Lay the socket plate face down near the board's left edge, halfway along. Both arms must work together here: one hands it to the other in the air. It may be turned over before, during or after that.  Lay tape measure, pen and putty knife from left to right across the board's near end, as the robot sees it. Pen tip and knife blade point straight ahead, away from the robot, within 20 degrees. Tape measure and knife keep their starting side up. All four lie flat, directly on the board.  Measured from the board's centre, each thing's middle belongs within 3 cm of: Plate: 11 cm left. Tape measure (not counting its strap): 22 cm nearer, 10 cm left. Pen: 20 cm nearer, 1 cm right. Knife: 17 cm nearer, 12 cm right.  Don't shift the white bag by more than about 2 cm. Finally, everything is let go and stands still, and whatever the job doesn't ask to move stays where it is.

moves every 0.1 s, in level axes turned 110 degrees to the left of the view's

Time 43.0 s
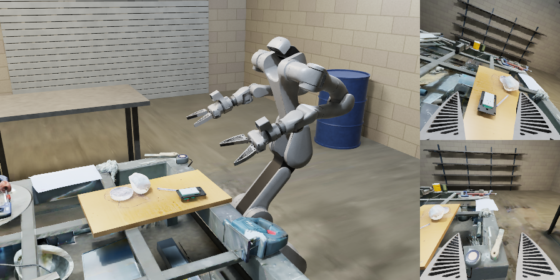C547 R572599333500536593600498501118e550559172 L442596335500533594594468512119e457559172

R496500508498499503500 L500500507497501501500
R491501515496498506500 L500500514494502502500
R476500529492495513500 L503498531490503503500e471580565
R462500539489493519500 L506499545486505505500e465606620
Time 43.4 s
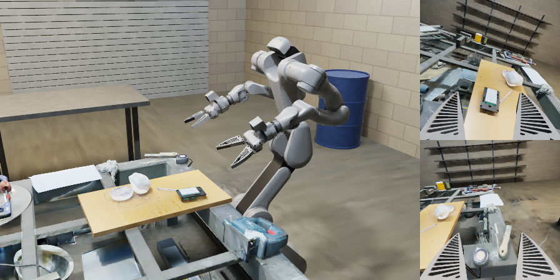C547 R567602339493544590599509504118e552572184 L441599340500544590595471514119e452573182

R447498545486492524494e502595636 L510509556487507509494e426587630
R459494534491494517494e512566607 L508502545486507507494e404555628
R455495534491492517500e548548601 L503513550484510510500e306463615
R472497525493494510500e555525566 L497509538482507511500e258351620
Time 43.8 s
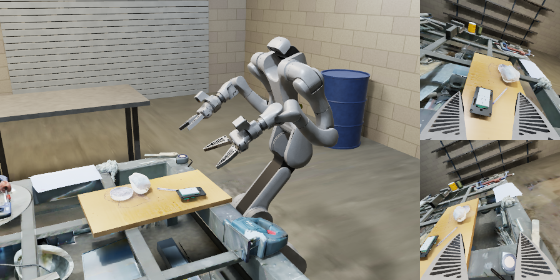C547 R552601349475550583594532509113e557594215 L449600353506550586596473509112e431588209

R463503529488494516500e553519575 L491528542474507514500e268276664
R447506535483492523500e553514585 L490555543463505516500e313254697
R435507541479490529500e553508588 L481586540452502519500e362269710
R425508544476488533500e549501589 L444616539445497526500e409280715
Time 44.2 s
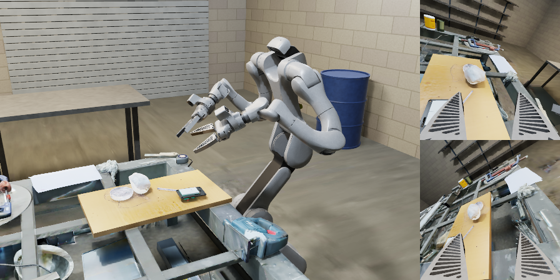C547 R538602356461551576587548512113e568598229 L478593361532547582593468481112e397576232

R449509534480492524500e543497566 L382619536448482535500e442284679
R465509530483495518500e534494551 L340623544450474541500e476305653
R488504519492498507500 L318604550459468539500e492339612
R498499508 L313584553466465535500e499368579
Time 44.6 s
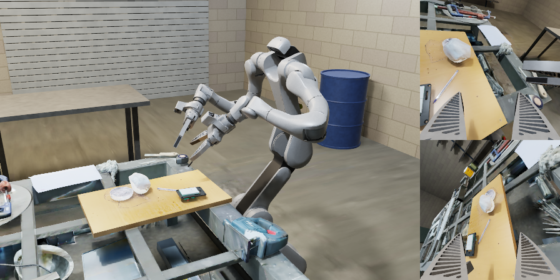C547 R522605366441553560570571506113e580597249 L492612358537571561593476472112e385544271

R484500509496498506500 L322576557468467533500e510396572
R477502510494497509500e518494512 L340561555473470529500e515418560
R482499511496498508500e523492511 L363546551478474524500e517436552
R497501507498500503500 L390524545485480519500e514451537
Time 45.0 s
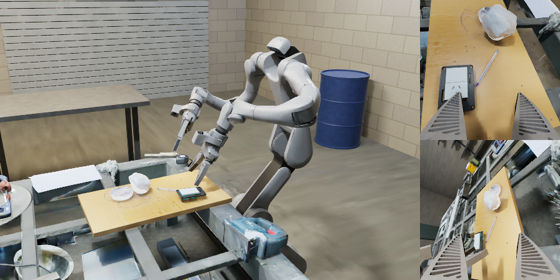C547 R515606369434551555563577504113e585595252 L463633365510589544600492494112e387527285

R499500503 L427501537493487513500e510466523
L471483529502495505500
L498491509
hold
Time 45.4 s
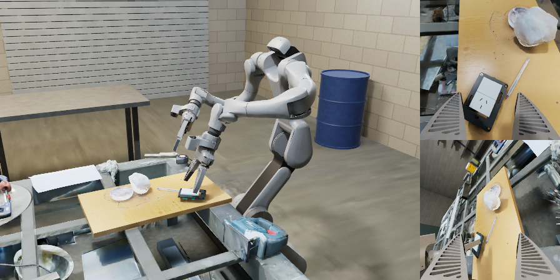C547 R515606369434551555563578504113e585595253 L450631373499590543600500502112e389520290

hold
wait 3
L500498500500504500500
L500497500500508500500
L495495500500516500500
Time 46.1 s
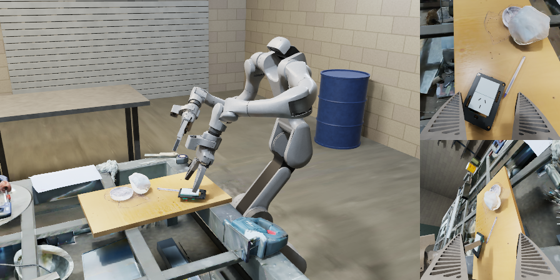C547 R514606369434551555563578504113e585595253 L451631373502590543600500496112e388519289

L491493501500522500500
L488498500500521501500
L490503499500519501500
L494504499499513501500
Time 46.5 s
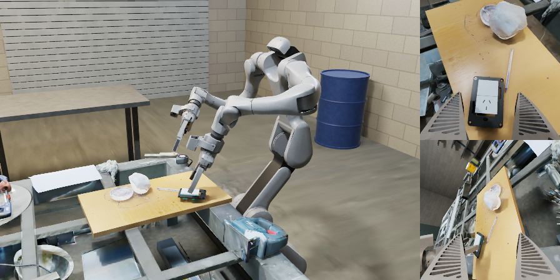C547 R514606369434551555563578504113e585595253 L448630372516590540593500464112e386516284

L495503500499508501500
L500509505500504500500
L502516508
L504521508
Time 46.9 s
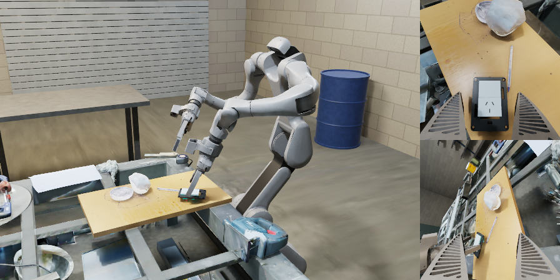C547 R514606369434551555563578504113e585595253 L448634374517591539591500459112e386517286

L505521508
L504515506
L503510504
L501506502500500500460
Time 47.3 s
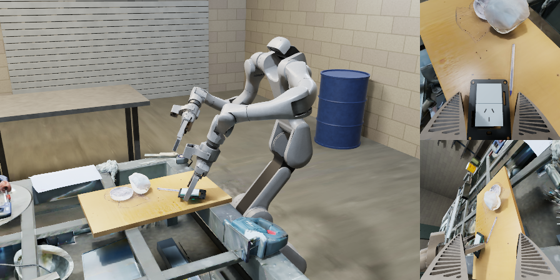C547 R514606369434551555563578504113e585595253 L449639376518591539591500459103e388520289

L500503501500500500460
L500501500500499500475
L500501500500499500486
L501501500500500500486
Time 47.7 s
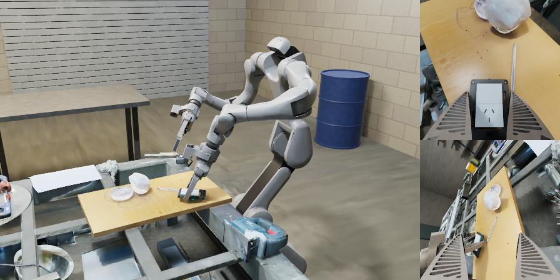C547 R514606369434551555563578504113e585595253 L449639377517591539591501459083e388520289

L502501499500500499486
L501493499
L499486499
L500472501
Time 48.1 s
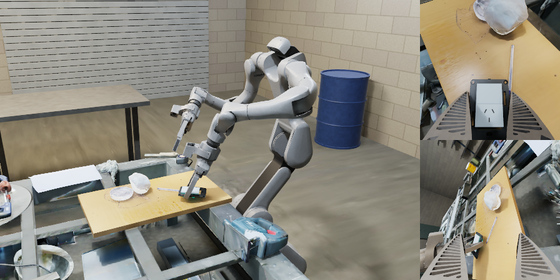C547 R514606369434551555563578504113e585595253 L450636376518591538591499459083e388519288

L499464502
L499475503
L498490502
L499498500
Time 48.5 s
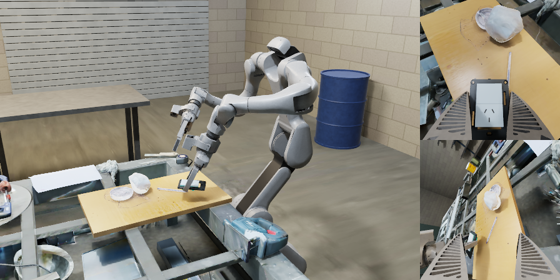C547 R514606369434551555563578504113e585595253 L449629376518590539591500459083e387516287

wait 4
R498500500 L500496501499498496490
R495499501498500502500 L501494501497496492490
R489497502496501505500 L501489504494490484490
R485496504495501507500e510496504 L503485506493486477490
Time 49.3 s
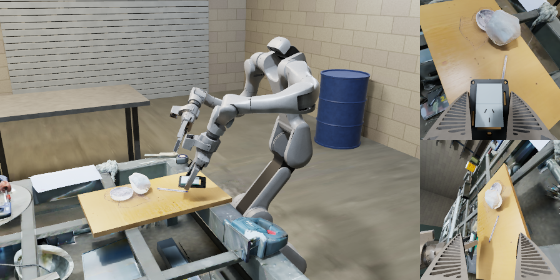C547 R511605369431550553559581500113e585595254 L452625376530589535593482467083e386515285

R478496505493501510500e511495507 L503484511492483472490
R478497507491502510500 L505487512490482470490
R471496509489502512500 L506489514490482470490
R466494510488502515500 L507491514490482470490
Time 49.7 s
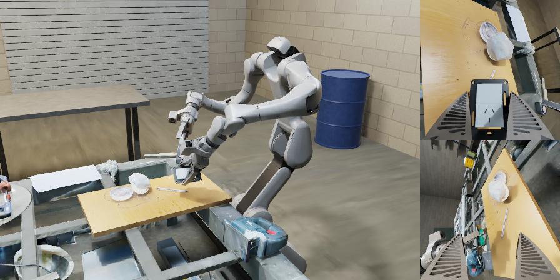C547 R502604370426546548548587489113e585594257 L456619380554577534583445490083e385516282

R466495511488503516500e493499512 L509495513489482469490
R466497511488503515500e496498511 L510497514489483469490
R473499513489503512500 L510498514489483470490e506530508
R474498512490502512500 L511499512489483470490e507533506
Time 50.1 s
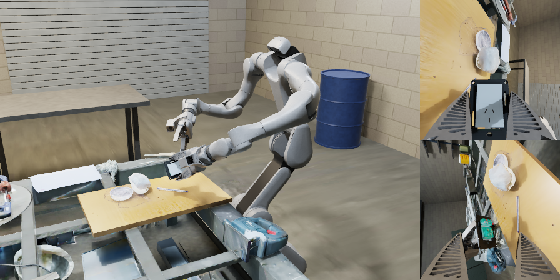C547 R487604374418537543527592471113e580594262 L461612388576548543544413519083e387525286

R476499510492501511500 L513507506488484470490
R479500509493501510500 L512508506488485471490
R483500508494501508500e496499507 L511504508490487475490
R486500506496501507500e499498506 L510505505492489480490
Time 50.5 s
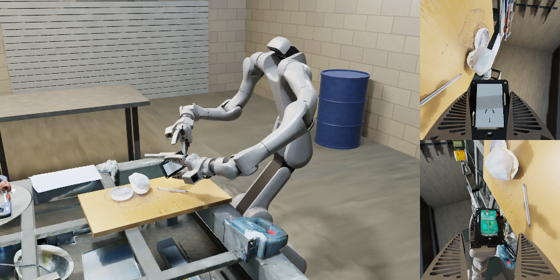C547 R478604377414531541514591462113e575595265 L466611392581524554503407537083e390536288

R494501507498501504500 L507504503495493486490
R495501504498501502500 L504506501496495491490
R496498502 L502504501498498495490e502510497
R498498500 L501504499e500507497
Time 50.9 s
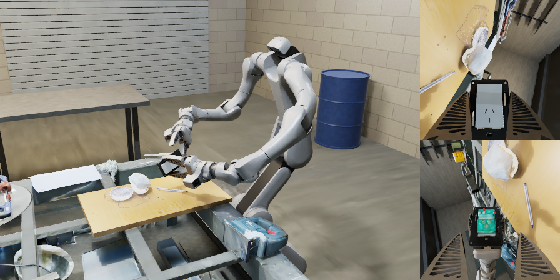C547 R477605379414530541512591459113e574594266 L467610394580516558489409540083e391541288

L501508496
L501507496
L501504498
L500504498
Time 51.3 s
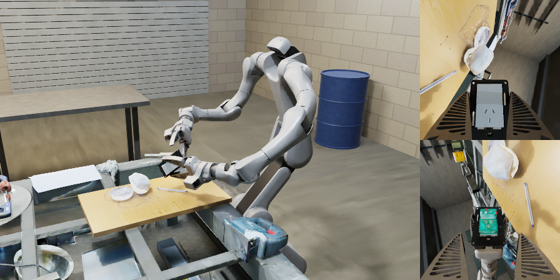C547 R477605379414529541512591459113e574594266 L468611393580516558489409540083e391542288

L500504498
L500502499
hold
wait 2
R491504504
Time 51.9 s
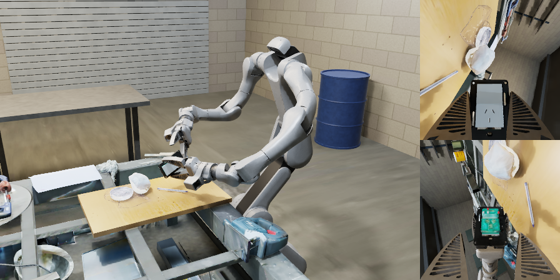C547 R476605378413529541511591459113e574594266 L468612393580517557490409541083e392542288

R481506509
R480506512
R483503512
R489503508
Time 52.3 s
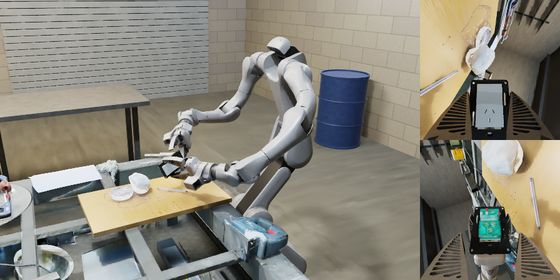C547 R470607381413529541511591459113e570594269 L468612393580517557490409541083e392542288

R493501505
R498501503501500500460
R500501502500500500460
R500501501500499499474
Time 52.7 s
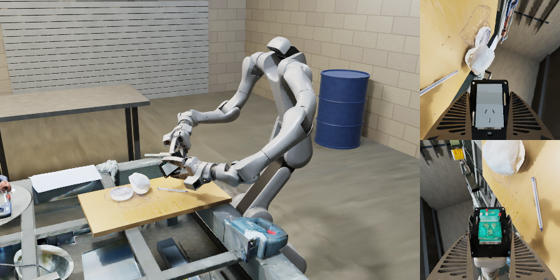C547 R468607382413529541511591459084e568594270 L467612393580517558490409541083e392542288

R500500501501499499484
R500500501501500499484
R500500500500500500485
hold
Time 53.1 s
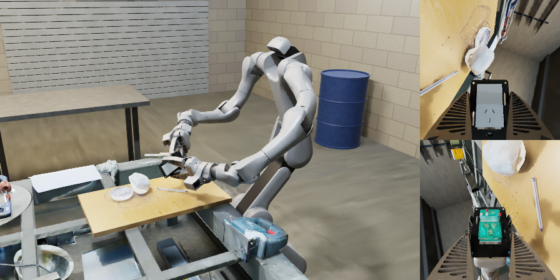C547 R468607383413529541512591459084e568593270 L467612393580517558490409540083e391542288

hold
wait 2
L501501499499500501533
L501501499499500501533
L500498500500500500524
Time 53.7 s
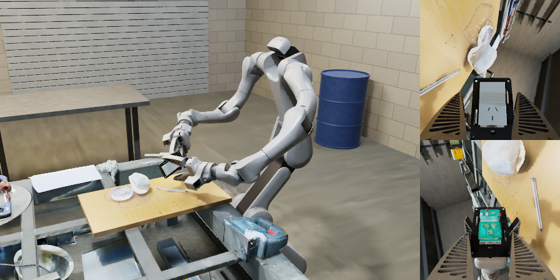C547 R468608383413529540512591459084e568593270 L468613392580518557491409542112e391541288

L497497504
L498498503
L500498501
hold
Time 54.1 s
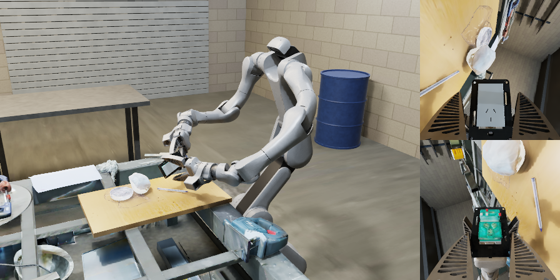C547 R468608382413529540511591459084e568593270 L468613392580518557491409541113e391541287

L494498496
L488497492
L474494481
L463494471
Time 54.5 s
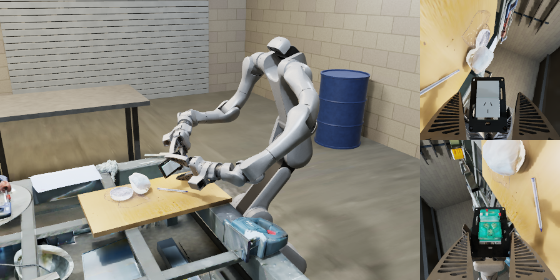C547 R468608382413529540511591459084e568593271 L461610388580517558490409541113e389539285

R496502503504498496490 L465498473503508511500
R492504506507496492490 L473501479506516522500
R485508512513492484490 L476495489508519526500
R479510518518489477490 L477495491509520527500
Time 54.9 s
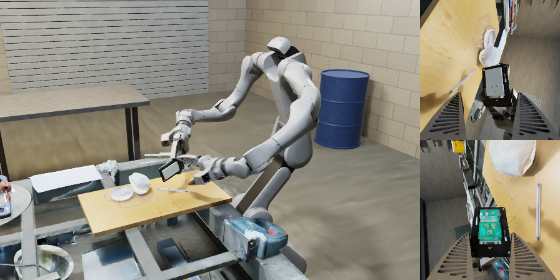C547 R463612384416539537529591472084e567590278 L450612379583538541526409532113e387530284

R475510523523486473490 L479496491509520527495
R474510526525485471490 L481495492509520527495
R474511526525485470490 L482496491509521527487
R474511527526485470490 L482496491509521527491
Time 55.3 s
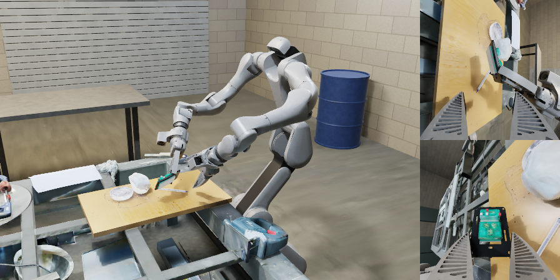C547 R453621392429560537567573511084e560579294 L441612374572565524565425509100e387520286

R475514525526485470490 L483496491509521526486
R476516524525485470490 L481498490509521527491
R478518522524485471490 L480498490509522527485
R481520520524485472490 L479499490509522528491
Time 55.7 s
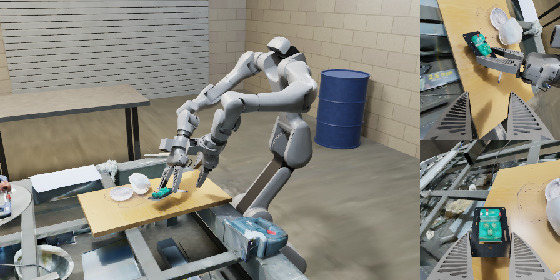C547 R445632400449573546584529546084e548567303 L433613370548586515587456478080e386513285

R486517515520488477490e464484500 L481498490508521526486
R489512512516491483490e469490495 L480500490508520526492
R492511504509495490490 L482497494508517523490
R496508502504498495490 L485494498507514519495
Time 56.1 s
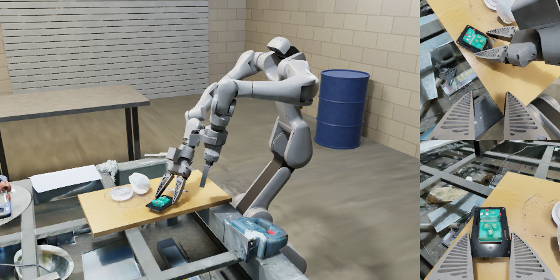C547 R442639402459574554581503558083e538564302 L427615365523596514588485454066e386508284

R498504504503499499490 L487495500505509513494
R499503504 L491494503505506509500
R500502503501500500523 L494497502503503505500
R501502501500500499523 L497499500
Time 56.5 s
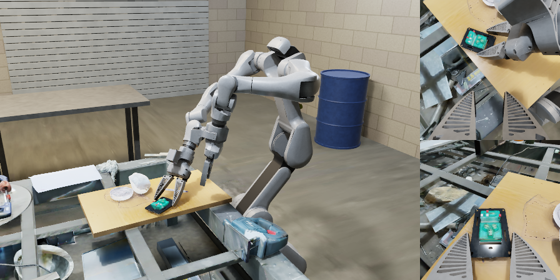C547 R442640403459573555581501559087e536563302 L424614365512598518584500445060e386504283

R500500501501500500519 L497500500
L497501500e501494501
L497501500e501494501
R501501501 L500494506
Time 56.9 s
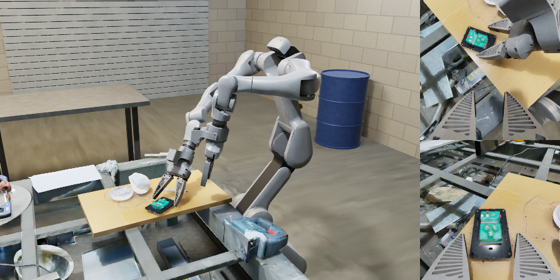C547 R441640403459573555581501559104e536563302 L423613365511598518584500445060e386503283

hold
L499504497
L499503498
hold
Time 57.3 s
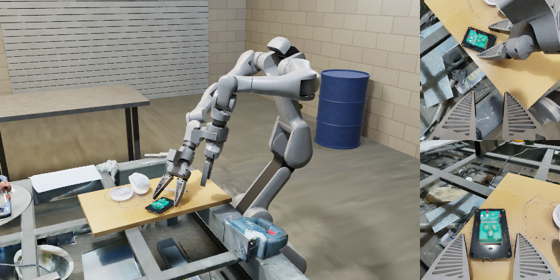C547 R441640403459572555581501559104e537564302 L423614365511598518584501445060e386503283

hold
hold
hold
hold
R504494495
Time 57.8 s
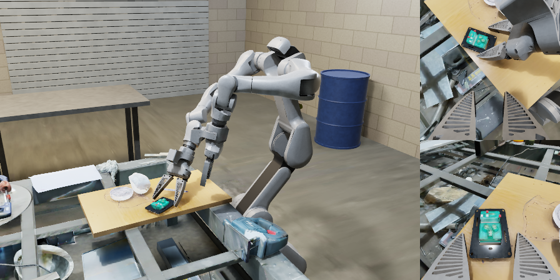C547 R442639403459572556581500559104e538564302 L423614365511598518584500445060e386503283

R507488491
R519479482497503500500
R530472477495506499500
R545477476493508499500 L502501501e504490503
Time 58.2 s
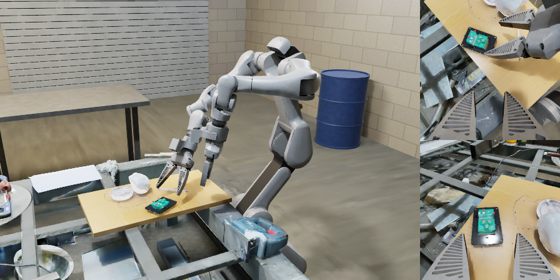C547 R448631398462574556584501555104e545567303 L423614365511598518584500445060e386503283

R555484477492509499500 L504502502e505488506
R562492479492510498500e521522486 L510493513502500500500
R562495481492511498500e574471526 L514497512500500500500
R560501478491510498495 L518505509498500501491
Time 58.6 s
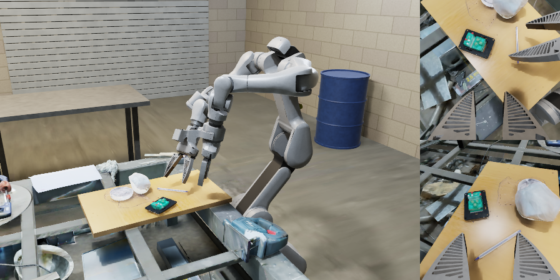C547 R466629383468582549589507546104e562569303 L427615367511598517584500446058e390499288

R587488500493517497495e603411546 L522508509498500502491
R602478514495521497488e588415528 L527510510498501502490
R590472515497518499492e566435508 L530512512498501502495e527491530
R571477506497514500488 L532513513498501501491e532490531
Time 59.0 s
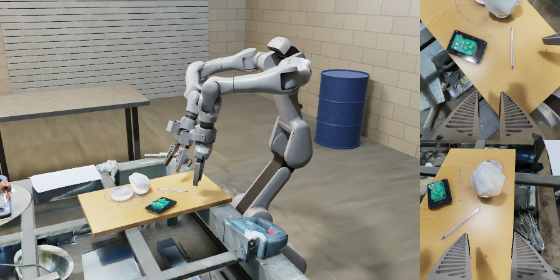C547 R499627381482587545597507525090e592544312 L437620370509599512584499446044e398499299

R564487497495512499493 L532505520500501502495
R564494493493512499488e537471487 L532507518499500502492
R564493494494512499492 L531513513497500502495
R563493496495512499488 L531516512497501502494
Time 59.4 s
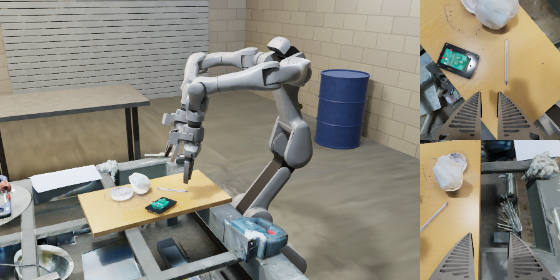C547 R524626377490592538599507508074e606535306 L449623377507599511584500446033e412498309

R564499492494512499493 L532516512498501502500e541501524
R564500491493512499488 L531516511498501501500e543501521
R564501491493512499492e525485478 L531512514498501501500
R564503492493512499491 L529512512
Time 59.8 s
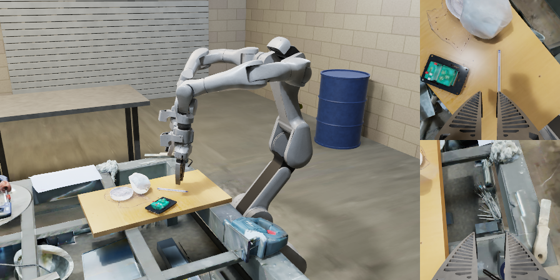C547 R550629372498596529599505491059e617531297 L460629382505600508584500446031e427499317

R563503494494511499500 L525517506498500501500
R561508493493511499500 L520517503497500501500
R559512491493511499500 L518516503e536508508
R548514493494510500500 L510514502e529506505
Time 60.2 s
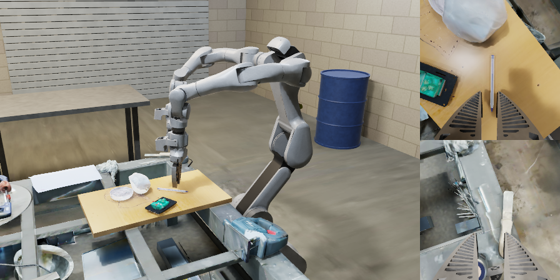C547 R573633368504598520597501475056e622530290 L467635384504600505584500446031e439503321

R537516494495508500500e504493495 L511508505500501501500
R522517496496505500500e500492501 L507506503
R508506506499503500500 L502507499
R500501506 L498505498
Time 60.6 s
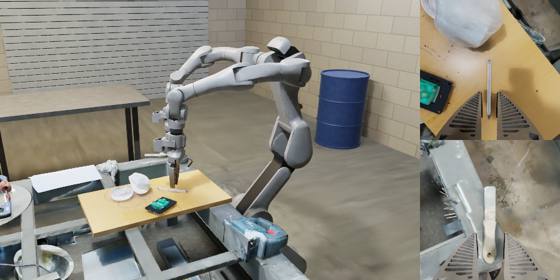C547 R582639367506599515595499469056e623529289 L470637385503600505584500446031e444505322

R499500502 L498503499
L498502499
R498500500 L498502499
R498500501 L498502499
R498500501 L498501499
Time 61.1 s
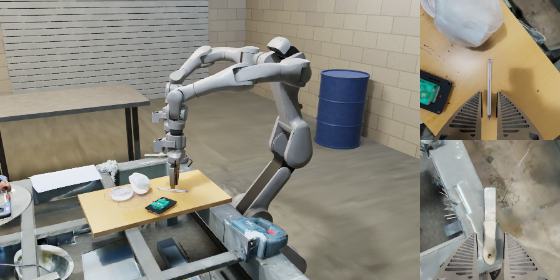C547 R582639367506599515595499469056e623529290 L469638385503600505584500446031e444505322

hold
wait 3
L500503499
L499505498
L499506498
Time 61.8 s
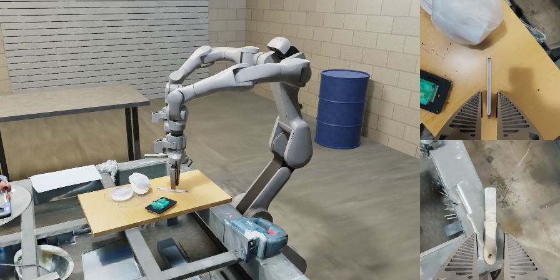C547 R582639367505599515595500469056e622529290 L469639384503600505584500446031e444505322

L499504500
L500504501e508500500
L500506501e510500500
L506500504
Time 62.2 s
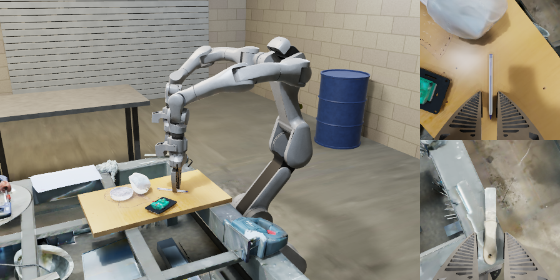C547 R582639367505599515595500469056e622529290 L468642383502600504584501445031e446506322

L506499504
L504500503
L503501502
L502502501
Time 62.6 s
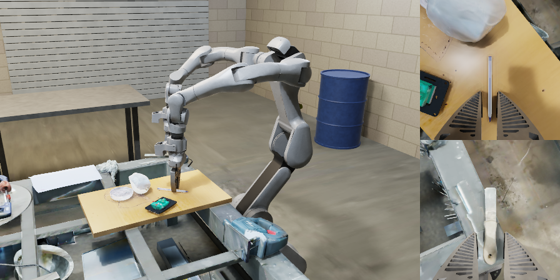C547 R582639367505599515595500469056e622529290 L468642384502600505584501446031e446506322

L502502501
L502502501
L502502502
L502502502e508500500
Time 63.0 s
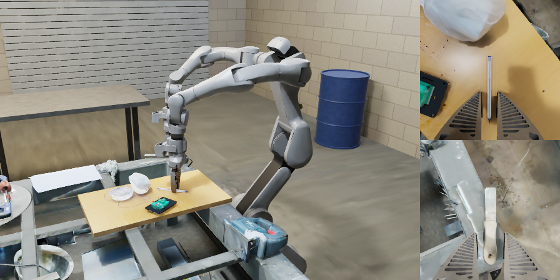C547 R582639367505599515595500469056e622529290 L469642384503600505584500446031e447506322

L501502502e508499500
L500500500
hold
L500499500
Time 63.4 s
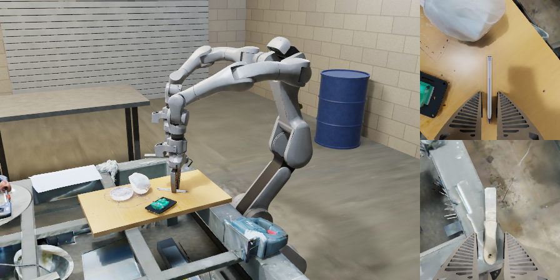C547 R582639367505599515595500469056e622529290 L469643384503600505584500445031e448506322

L500498500
hold
L501500500499500500483
L501501500499500500483
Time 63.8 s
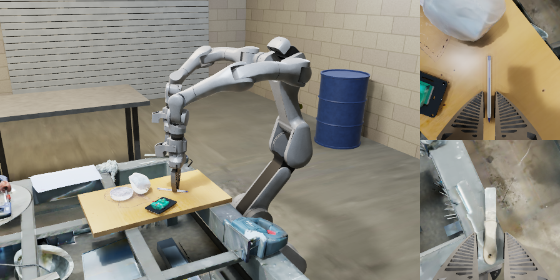C547 R582639367505599515595500469056e622529290 L469643384503600504584500445016e448506322

L500501501500500500480
L500500500500499500489
L500500501
L500500501500500500495
